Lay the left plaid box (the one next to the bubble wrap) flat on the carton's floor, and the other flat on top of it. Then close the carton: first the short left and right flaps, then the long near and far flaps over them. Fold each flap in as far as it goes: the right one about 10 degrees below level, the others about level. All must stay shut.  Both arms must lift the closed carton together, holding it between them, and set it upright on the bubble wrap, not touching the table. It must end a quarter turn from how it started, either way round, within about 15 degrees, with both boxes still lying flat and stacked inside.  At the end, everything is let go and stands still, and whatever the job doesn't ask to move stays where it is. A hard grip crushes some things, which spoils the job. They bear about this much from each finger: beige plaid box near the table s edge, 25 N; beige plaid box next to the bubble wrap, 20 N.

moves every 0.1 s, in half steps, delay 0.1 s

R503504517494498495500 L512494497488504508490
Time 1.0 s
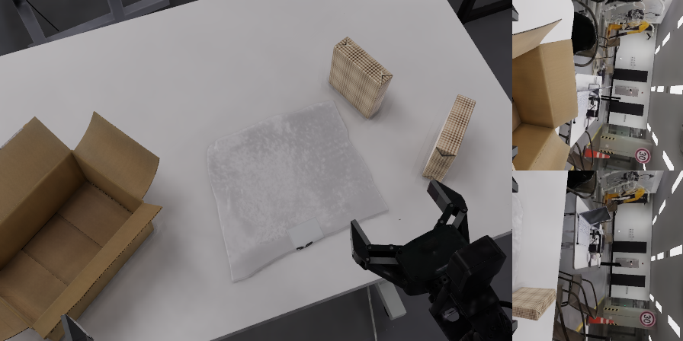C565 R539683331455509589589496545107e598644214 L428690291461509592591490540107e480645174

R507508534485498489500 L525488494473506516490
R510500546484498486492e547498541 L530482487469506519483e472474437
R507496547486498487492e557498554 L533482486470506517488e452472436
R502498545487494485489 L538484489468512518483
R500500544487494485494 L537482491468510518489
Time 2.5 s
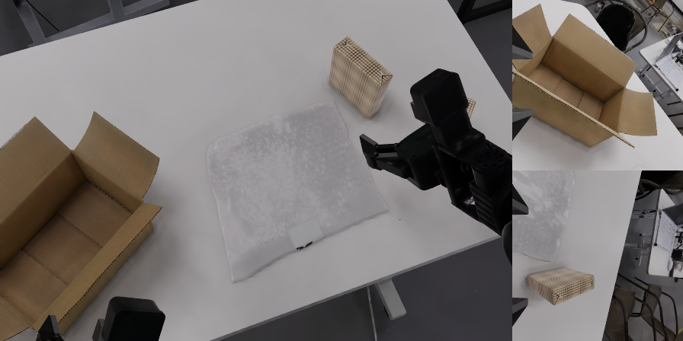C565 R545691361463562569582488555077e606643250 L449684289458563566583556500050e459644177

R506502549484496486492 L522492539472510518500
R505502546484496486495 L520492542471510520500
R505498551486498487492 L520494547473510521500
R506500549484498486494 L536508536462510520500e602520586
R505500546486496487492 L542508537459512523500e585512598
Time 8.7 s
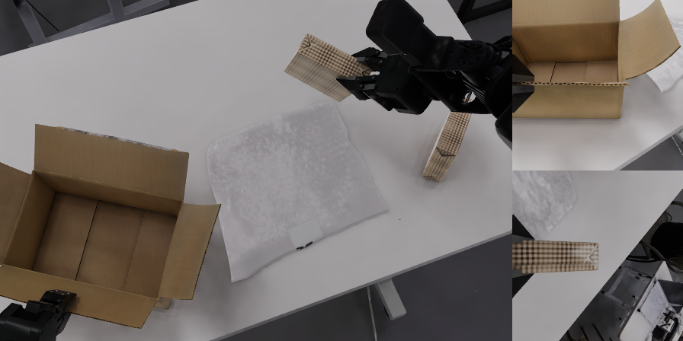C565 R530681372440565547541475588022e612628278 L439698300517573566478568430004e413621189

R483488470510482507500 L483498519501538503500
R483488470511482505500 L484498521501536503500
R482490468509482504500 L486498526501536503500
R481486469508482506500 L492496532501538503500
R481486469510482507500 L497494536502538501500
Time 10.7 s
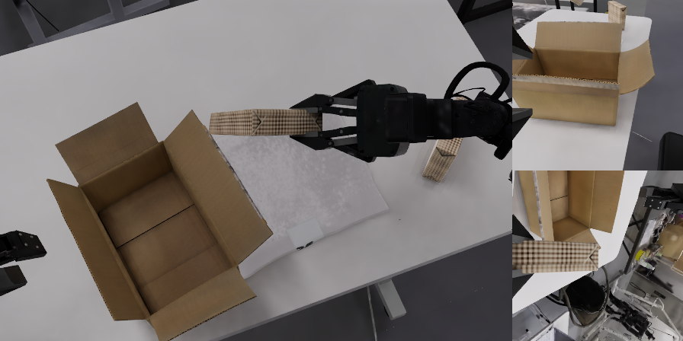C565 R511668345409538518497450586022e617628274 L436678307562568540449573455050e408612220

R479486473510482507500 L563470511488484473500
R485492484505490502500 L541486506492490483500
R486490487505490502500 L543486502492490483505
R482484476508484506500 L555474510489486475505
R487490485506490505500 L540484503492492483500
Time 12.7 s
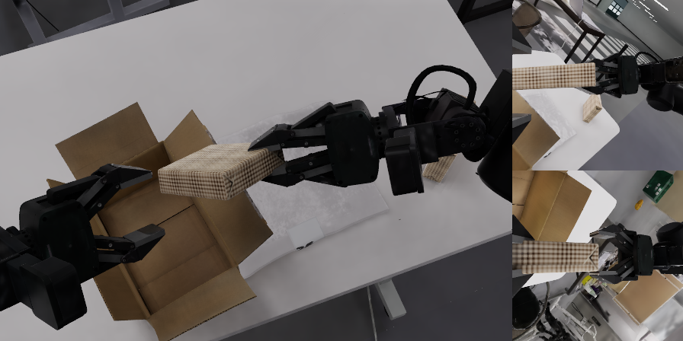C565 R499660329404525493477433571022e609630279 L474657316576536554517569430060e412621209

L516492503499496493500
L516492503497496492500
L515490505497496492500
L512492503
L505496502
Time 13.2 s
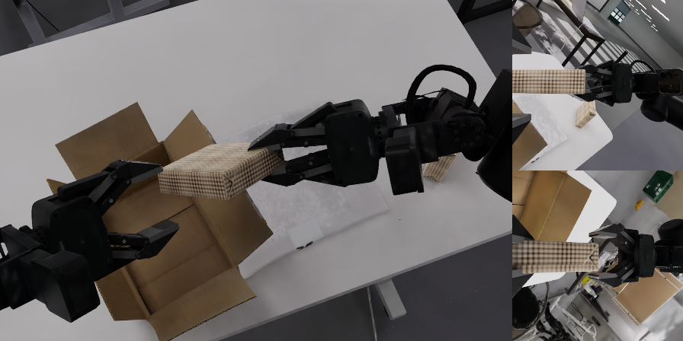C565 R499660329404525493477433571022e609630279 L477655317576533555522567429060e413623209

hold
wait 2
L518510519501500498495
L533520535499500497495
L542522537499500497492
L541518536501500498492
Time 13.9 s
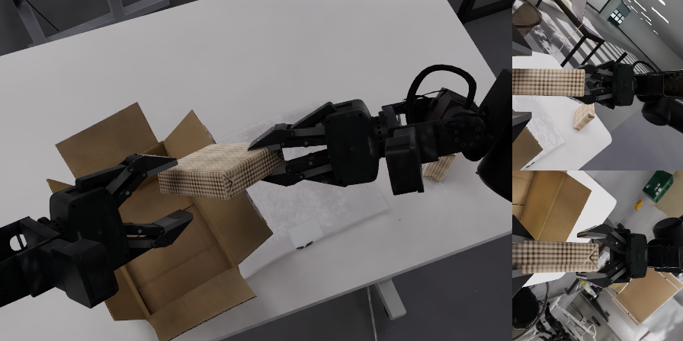C565 R499660329404525493477433571022e609630279 L482658322576533555523566429055e417626212

L530512527501500498492
L522506519501500498492
L509502509500500500492
L505500502500500500492
L502500501500500500492
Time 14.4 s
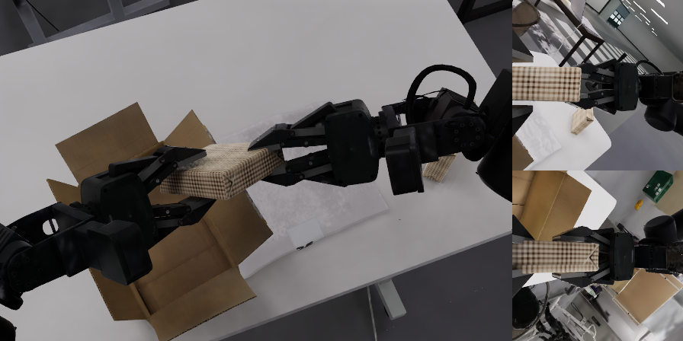C565 R499660329404525493477433571022e609630279 L486660325577532556524566429041e421629217

L502500501500500500492
L502500501500500500492
L502500501500500500492
L502500501500500500492
L502500501500500500492
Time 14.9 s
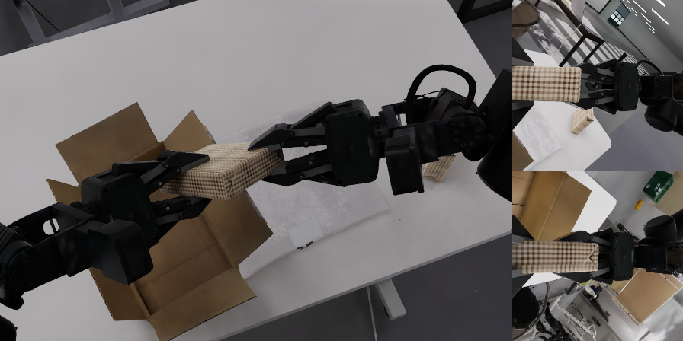C565 R499660329404525493477433571022e609630279 L486660326577532556524566429029e421629217

L502500501500500500492
L502500501500502500492
L504500502500502500492
L502500501500500500492
R499500497500500500525 L502500501500500500492
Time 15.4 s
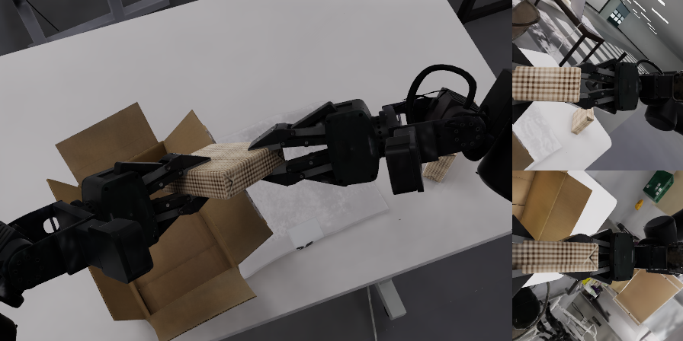C565 R499660330404525493477433571022e609630279 L486661326577532555523566429022e421629217

R499500497502500501525 L502500501500500500495
R501500498500500500518 L500500500500500500506
hold
hold
hold
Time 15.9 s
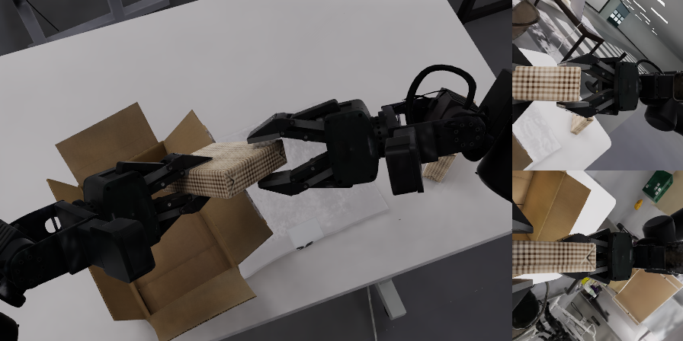C565 R499660329403525493477433571046e610629278 L487660326577532555524566429022e421629217

hold
R531494505500500500508
R558488507500500500508
R576486513500502500506
R551490508
R551502514505500489500 L492506498494490508500
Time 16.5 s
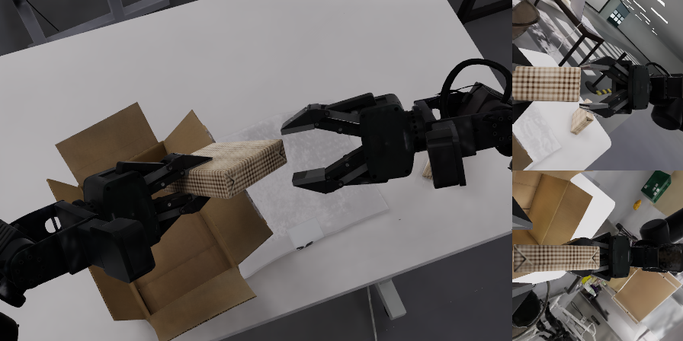C565 R511658331403525493477434571053e616626278 L487660326577532555524566429022e420629217

R559508520508496477500 L482514496489482515500
R550504525506498481500 L489508491491486511500
R545506532507498479500 L487512490490486513500
R550522534510496469500 L484514493486480516500
R541516532508500477500 L490508493491486509500
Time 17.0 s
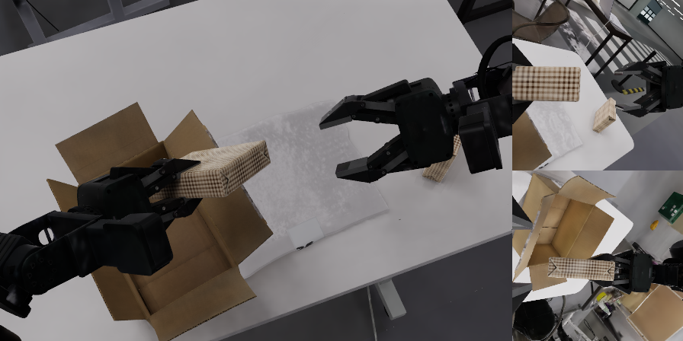C565 R523662336411545491461436566053e621621279 L481664326561548563527562426022e418627213

R540514529508500477500 L491508491491486509500
R551526532510496469500 L481518494486480516500
R538512528508496477500 L493508492491488511500
R539514531508498477500 L493508490491488511500
R550524534510498469500 L482516492486480516500
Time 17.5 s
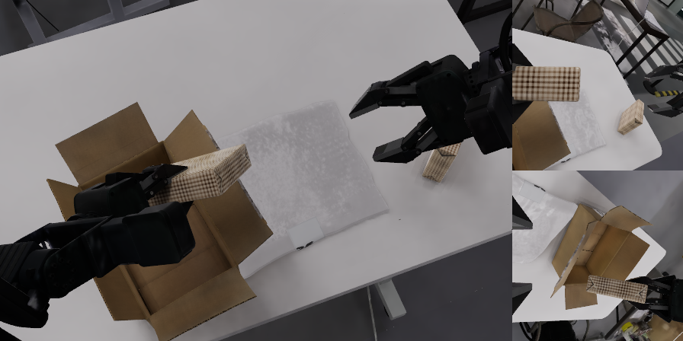C565 R533667341423564493446442561053e623616283 L477667325546559566531558425022e417627211

R540514529508500477500 L495510491491486511500
R540512529508498477500 L499506493491488511500
R551524532508496468500 L487512494486482516500
R539514531505498478500 L497504497491488509500
R537514530507498479500 L501506498491488509500
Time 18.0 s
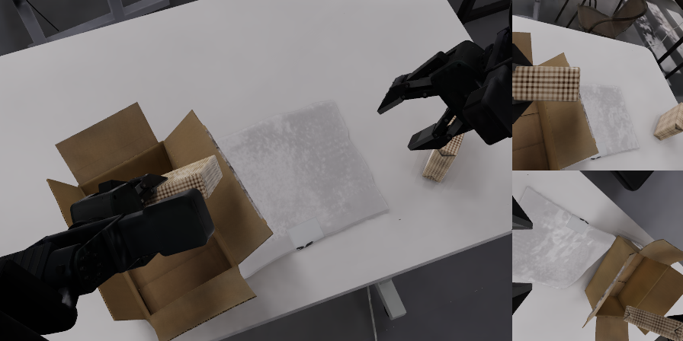C565 R545672349440580496432452556053e622612286 L473670323529571565536555424022e419628214

R550524534510496469500 L489514495486480516500
R534514527506498477500 L502506496491488509500
R533512528507498479500 L503512499491488509500
R547522532509496471500 L486528496486480516500
R535514525505498478500 L499520497491488509500
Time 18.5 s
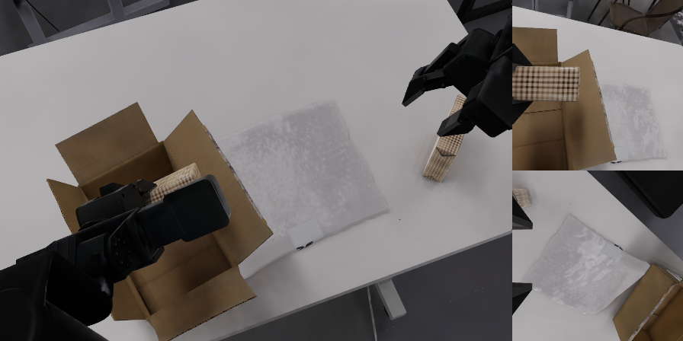C565 R557679356462593501420467551053e620610289 L468675321508580559542551425022e423630221

R530514525507496479500 L500526500491488509500
R547524532510496469500 L488542497486480516500
R533516524505498478500 L501532498489488510500
R526520525505498480500 L507510503e521512507
R534532527507496475500 Le513512495
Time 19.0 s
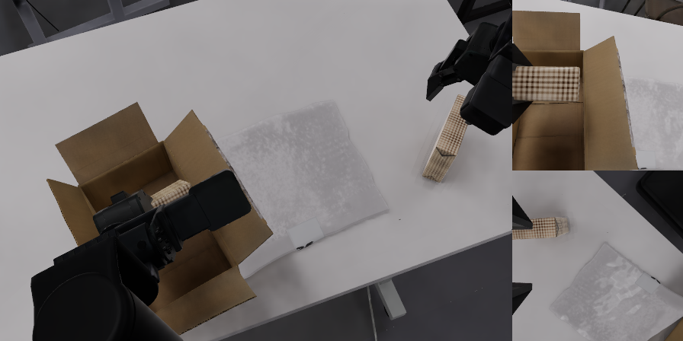C565 R567684362483598506414482547053e617609292 L466680322495584554545551426022e428631228

R528530521506496477500 L507506494
R519526517506498483500 L505504498
R513524515504498486500 L504502500
R508522510503498488500 L504502500
R505516509502498492500
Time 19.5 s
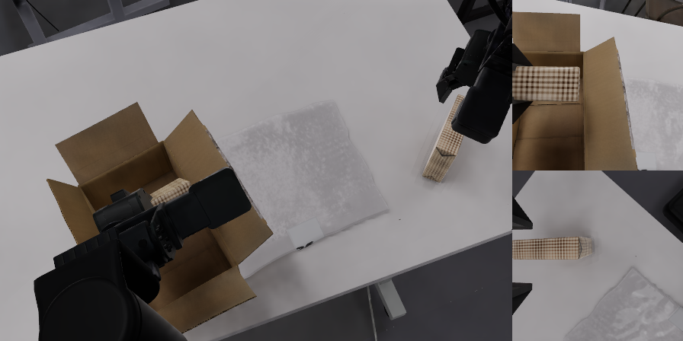C565 R573691366499599511410494544053e613610294 L467681321496584554545550426022e429633227

R504512506502500495500 Le510510492
R506510507502500495500e489510499 Le510512492
R504512506502498495500 L502504496
R501514503500500496500
R503512503501500494500 L497496501
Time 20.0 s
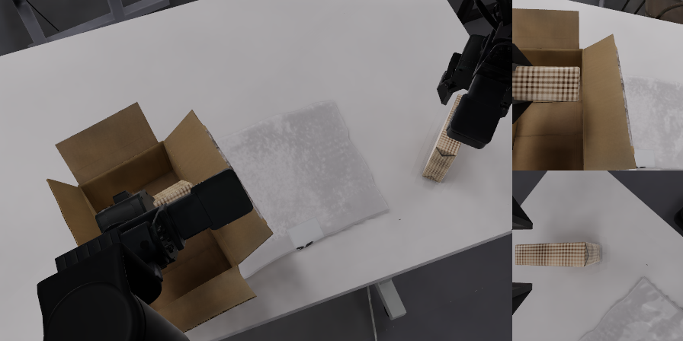C565 R575694368504599512410499544053e610611295 L468681321496585553545549425022e431634226

R503508503
hold
Le510508493
R497498503 Le509508495
R497498503 L503504497
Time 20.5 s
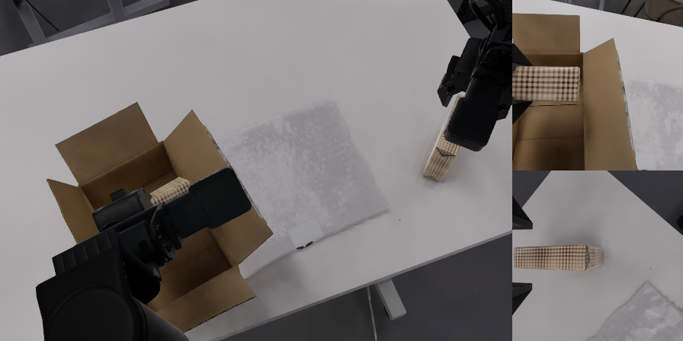C565 R575695368507599513410500544053e609611295 L467681321496584554545549426022e431634226

hold
hold
hold
hold
hold
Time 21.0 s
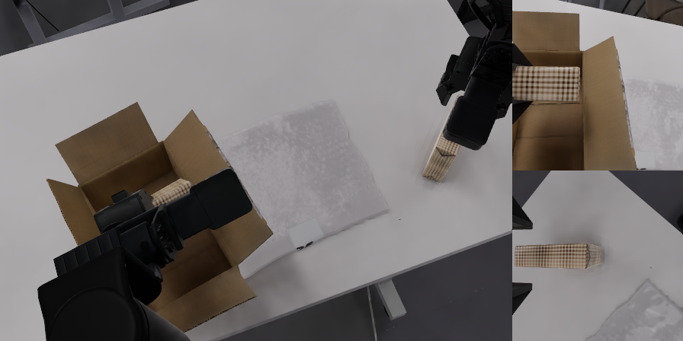C565 R575695368506599513410500543053e608611296 L467681321496584554545550426022e432635226

hold
R500522500 L492526514
R501544503 L484552526
R503550499 L478560523
R504544502 L480560524
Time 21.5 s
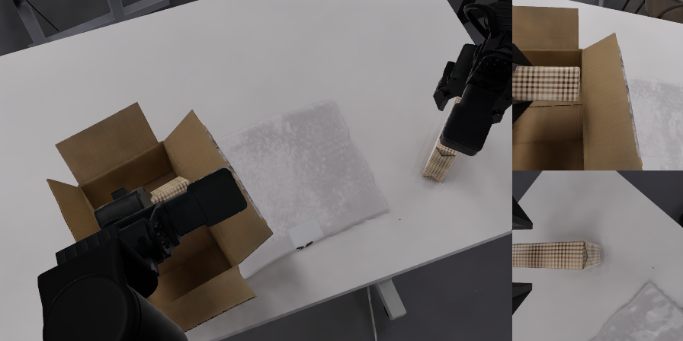C565 R575702369506599513410500543053e605612296 L465689325496584554545550426022e434636225

R503542503 L480562528
R503538503 L479558526
R501530503500502500495 L479558526
R503524503500502500495 L480560530
R503520503500500500492 L480556528
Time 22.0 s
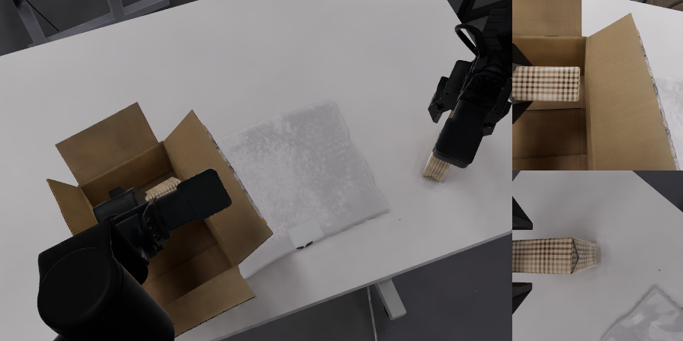C565 R576711370506599513410500544050e598614298 L461704332496584554545549425022e438638227

R501510503500500500492 L481548527
R499504502500500500492 L483544527
R500502500500500500492 L494534508502498501523
R500500500500500500492 L506524492502498501523
R500500500500500500492 L513528482500500500529
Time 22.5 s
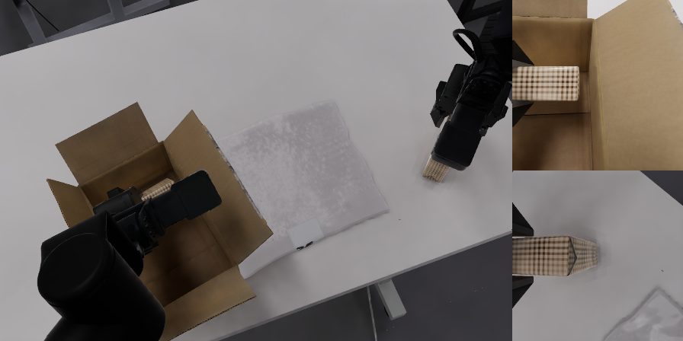C565 R576712370506599513410500544038e595614299 L458714335495584554545550426039e443639230

R500500500500500500492 L510532483498500499517
R500500500500500500492 L507534485498500499517
R500500500500500500492 L507536490500500500509
R500502500500500500492 L509530484499500502507
R500502500500500500492 L514522478
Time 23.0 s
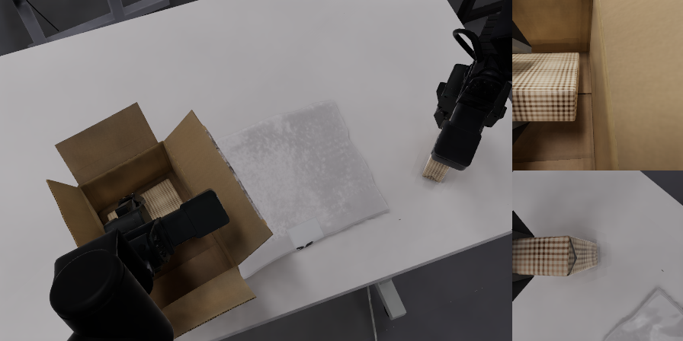C565 R576712370506599513410500544027e596614299 L460722332495584554545550426063e445641228

R501502498500500500492 L519512469
R501502498500500500492 L523506464
R496458494499502506492 L510458469
R492414490498504514492 L498410475
R484396491500506520495 L495384482503502499500
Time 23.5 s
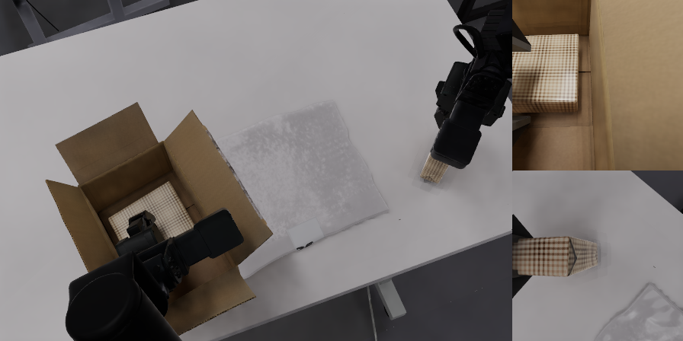C565 R574704368501599511411496545023e601614297 L464714325495585553546549426064e442642222

R474402484500506520506 L500386480
R458432476498506523500 L502404481509510495500
R456456476498506523500 L508416486515518491500
R455470473496506523500 L502430477513518491500
R473480483498504514500 L499458482507512494500
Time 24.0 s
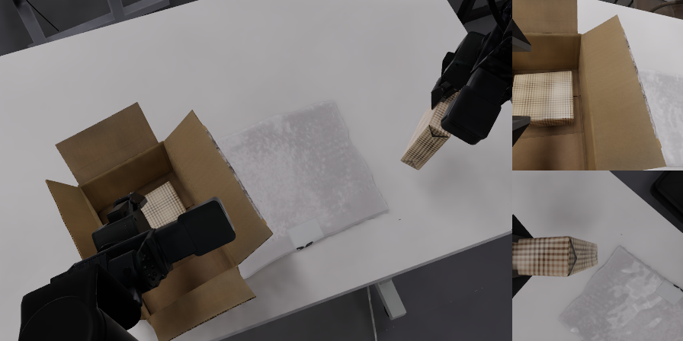C565 R563688363482598510416480550023e615612291 L466691321506580560541552425064e430637215

R470482484500506513500 L501458483507512494500
R454478477498508519500 L509444480510516492500
R442474469498506523500 L507430479513518491500
R467484481500504515500 L500458485509510495500
R467484481498504514500 L500456485509510495500
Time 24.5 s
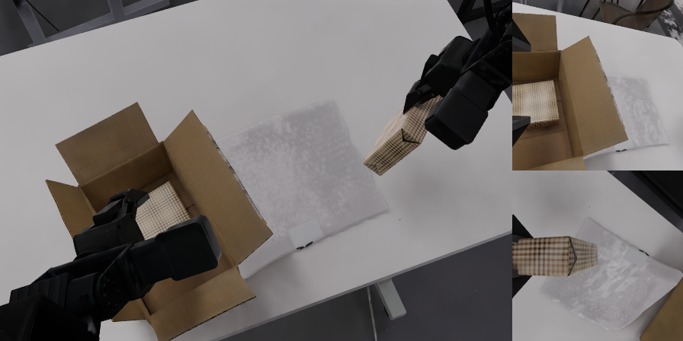C565 R553683357468594509422468554023e619614287 L468678317519574564535556425064e422632207

R454478477498506519500 L510442478510516492500
R441474471498506523500 L507430479513518491500
R465484480498504514500 L500458485509512495500
R465484480498504514500 L508462493509512495500
R449476477499506522500e504522477 L522452495510516492500
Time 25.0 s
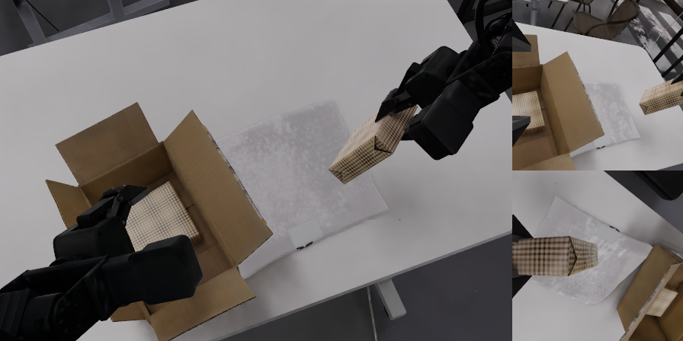C565 R541679352455589509430458558023e620617283 L472665313533567567530560426064e417627201

R442474469497506525500e501526474 L523442497513518491500
R438476467497508525500 L527448504514520489500
R438474467497508525500 L533454510514520489500
R437472465495506524500 L533458515513518491500e508510510
R438474467495506524500 L519472511509510495500e507510508
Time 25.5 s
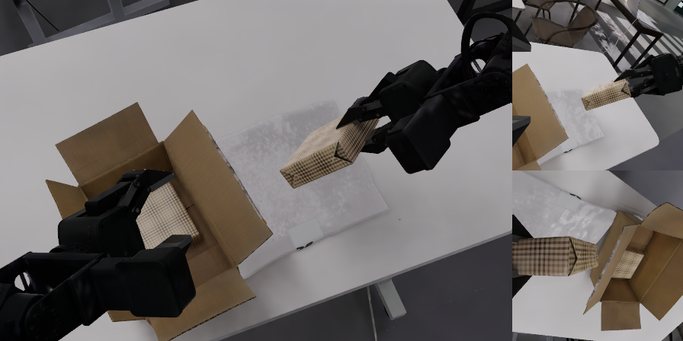C565 R526672344437577510444446563023e620622278 L481652314552555566522566428064e415625200

R436474466497506525500 L504490506
R438474467497506525500
R438472467497506525500
R438472467497508525500
R442476467496506523500
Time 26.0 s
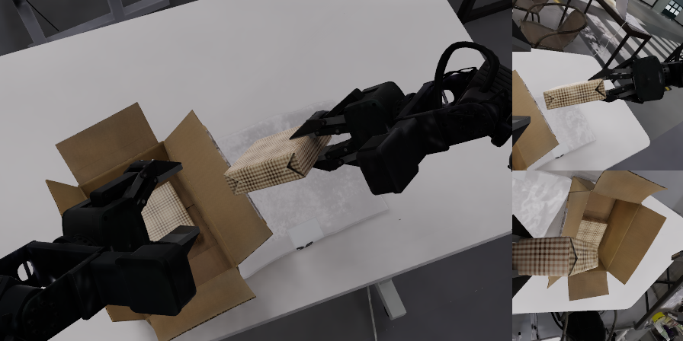C565 R510666336423562514461437567023e618628273 L481651315553553566522567429064e416626201

R463484479498504514500
R471486487499504513500
R471484487499504513500
R472486485497502512500
R476486489498502510500
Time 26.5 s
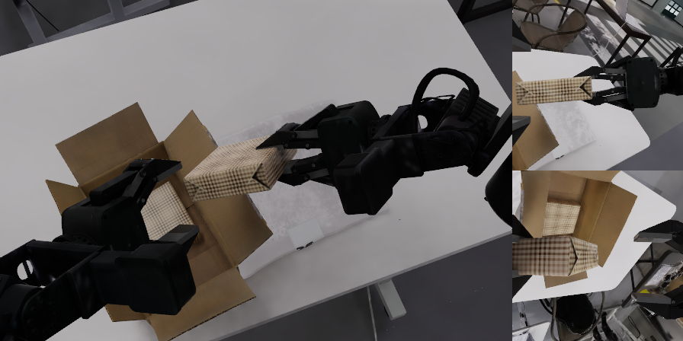C565 R502663331416553514471435570023e615632270 L481651315553553566522567429064e416626201

R481488494498502508500
R484490493499502506500
R487492494499502506500
R485492493499502506500
R485494493
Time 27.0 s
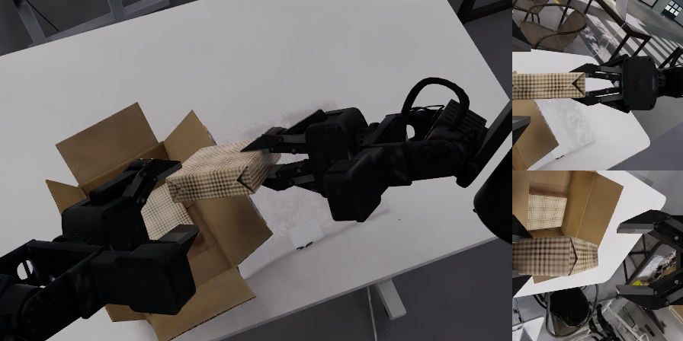C565 R498661329414548515475434571023e614634268 L481651315553553566522567429064e416626201

R487492494500502504500
R494496495
R497498497
hold
hold
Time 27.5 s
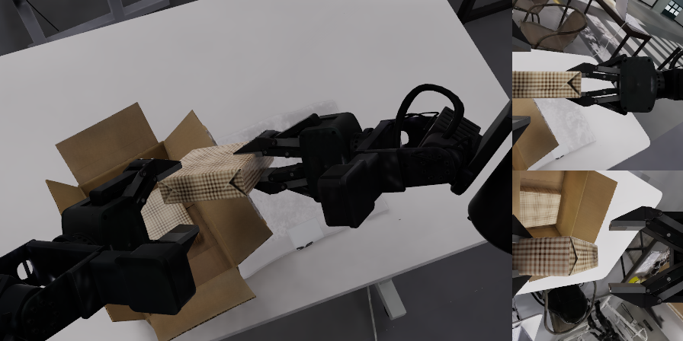C565 R496660328413547516477433571023e613634268 L481651315553553566522567429064e417627202

hold
L512518521499500497495
L525536542500500496495
L525532536500500496492
L520520524499500497492
L517514521500500500492
L512508512500502500492
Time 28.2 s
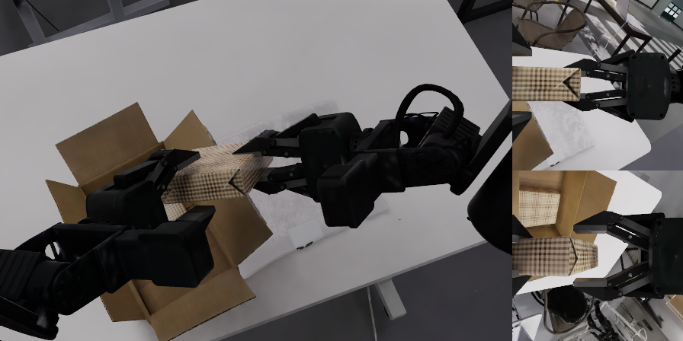C565 R496660328413547516477433571023e613634268 L485658322553552566524566429053e420630207

L506502505500502500492
L502502501500500500492
L503502499500500500492
L503502499500500500492
L503504499500500500492
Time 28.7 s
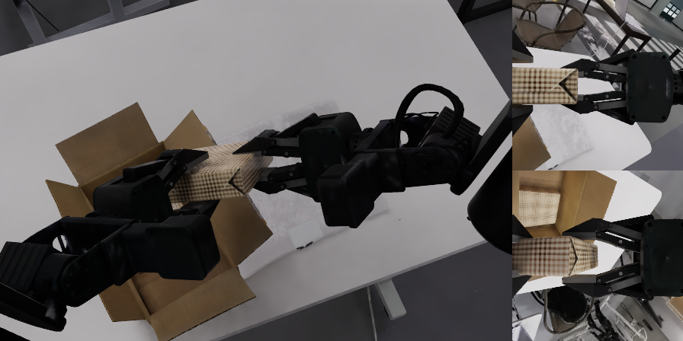C565 R496660328413547516477433571023e613634268 L486658323554552566523566429040e421631209

L503504499498500499492
L503502499498500499492
L500502500500500500492
L500502500500500500492
L500502500500500500492
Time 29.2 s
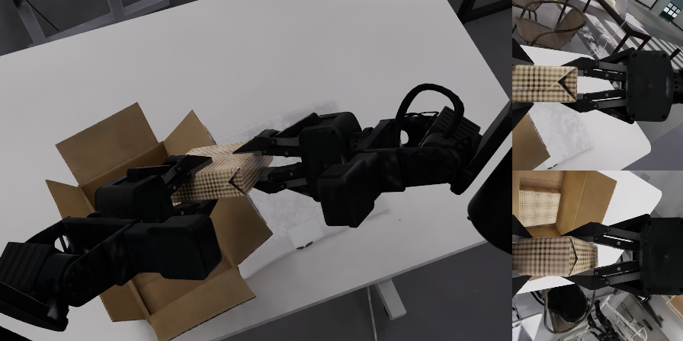C565 R496660328413547516477433571023e613634268 L486658323554552566524566429028e422631209

L500502500500500500492
R500500500500500500524 L500502500500500500492
R500500500500500500524 L500500500500500500492
R500500500500500500518 L502500501500500500492
R500500500500500500505 L502498501500500500495
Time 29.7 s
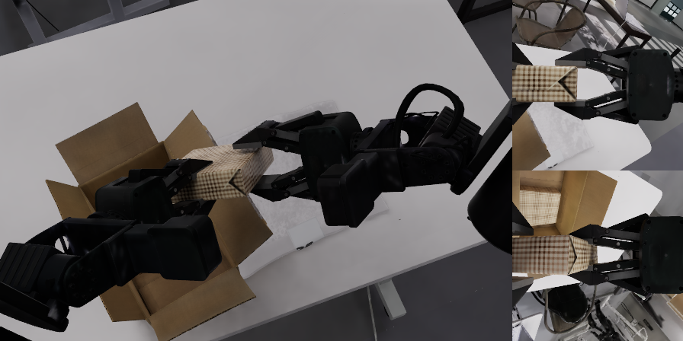C565 R496660328413547516477433571045e613634268 L486659323554552566524566429023e422631209

L499498502500500500495
L499498502500500500506
hold
R527488495500500500508
R552476487500500500508
